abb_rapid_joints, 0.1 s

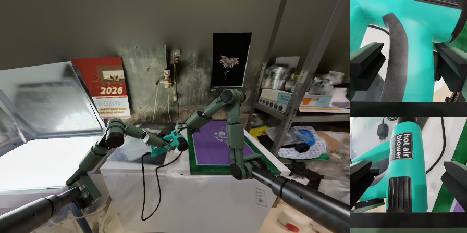R joints 165 -98 -77 -85 17 119 16, 676 -52 207, 45 47 -76, 33 -88 -35, 75. L joints 30 89 -60 -105 -37 91 -19, 633 30 143, 45 -62 -64, -81 -58 0, 56. Torso joints 541. Base. Camera 92 0 555, 92 0 -39, 0 -100 0
T_ROB_R: MoveAbsJ [165.5,-97.5,-77.3,-85.0,16.9,119.2,15.9], vmax, fine, tool0;
T_ROB_R: g_MoveTo 75.4;
T_ROB_L: MoveAbsJ [30.3,88.9,-59.6,-105.1,-37.0,90.8,-19.4], vmax, fine, tool0;
T_ROB_L: g_MoveTo 56.4;
Set_torso [540.5];
Set_base [0.0,0.0,0.0];

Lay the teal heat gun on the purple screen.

T_ROB_L: g_MoveTo 15.2;
